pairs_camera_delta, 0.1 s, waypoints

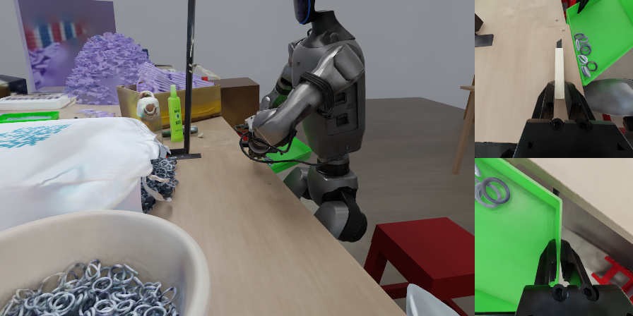R 85 -49 1309, -23 96 14, -71 -27 65, 5. L 54 -3 1040, -10 41 91, 99 -3 13, 14. Camera 406, 0 -93 -36

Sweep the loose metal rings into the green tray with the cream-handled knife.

R: position x=+0 y=+0 z=+0 rotation rx=+0.0 ry=-0.1 rz=+0.4 grip=-5 | L: position x=+0 y=+1 z=-16 rotation rx=+0.7 ry=-0.9 rz=-0.9 grip=-14
